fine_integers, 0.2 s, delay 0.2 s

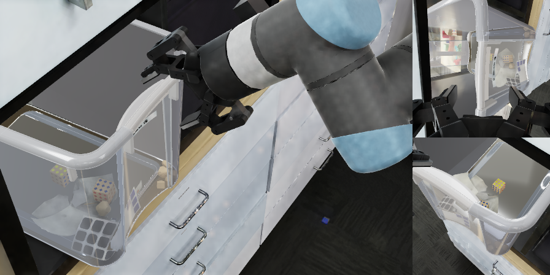R 681 15 312, 70 6 -71, -71 -6 -71, 70. Camera 326 479 855, 37 -58 -73, -84 -54 0
68085,1520,31229,-18249,16710,-6894,7049

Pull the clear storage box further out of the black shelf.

69485,938,30300,-18256,16719,-6870,5100
